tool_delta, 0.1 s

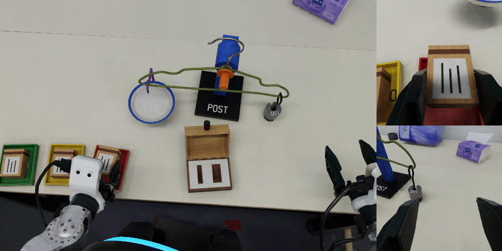R 282 581 174, -18 21 96, 98 0 18, 59. L -167 668 171, 16 52 84, 98 0 -19, 42. Camera 712, 0 94 35, 100 0 0

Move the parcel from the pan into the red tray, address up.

R500500500500500500501 L496500498501500499496
